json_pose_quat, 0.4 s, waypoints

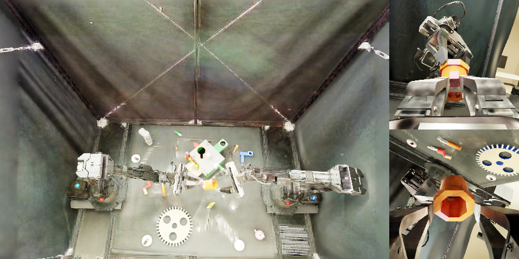R 1 -94 253, -9 85 -52, -86 -33 -38, 50. L 9 -27 243, -11 -97 21, -97 16 21, 11. Camera -223 0 1250, 44 0 -90, 2 -100 1
{"right": {"position": [0.001, -0.094, 0.253], "rotation": [0.402, -0.765, 0.417, 0.280], "gripper": 0.050}, "left": {"position": [0.009, -0.027, 0.243], "rotation": [0.633, 0.466, -0.423, 0.451], "gripper": 0.011}}

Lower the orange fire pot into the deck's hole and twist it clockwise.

{"right": {"position": [0.001, -0.094, 0.254], "rotation": [0.406, -0.764, 0.417, 0.280], "gripper": 0.007}, "left": {"position": [0.008, -0.027, 0.242], "rotation": [0.631, 0.467, -0.425, 0.451], "gripper": 0.024}}
